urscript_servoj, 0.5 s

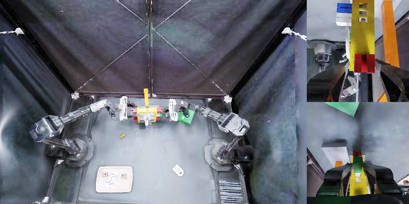R joints -44 7 21 -148 -45 -67, 237 -92 104, -3 49 -87, -100 -7 0, 20. L joints 43 -7 30 127 -36 73, 220 79 201, 8 -77 -64, 100 9 1, 42. Camera -241 -32 1236, 45 1 -89, 2 -100 0
servoj([-0.7679, 0.1183, 0.3738, -2.5845, -0.7858, -1.1618]) # right
rq_move(172) # right
servoj([0.7589, -0.1151, 0.5205, 2.2207, -0.6347, 1.2807]) # left
rq_move(77) # left

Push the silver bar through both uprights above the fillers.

servoj([-0.7638, 0.0856, 0.3734, -2.6872, -0.8362, -1.0884]) # right
rq_move(218) # right
servoj([0.7526, -0.1085, 0.5197, 2.2119, -0.6300, 1.2755]) # left
rq_move(253) # left
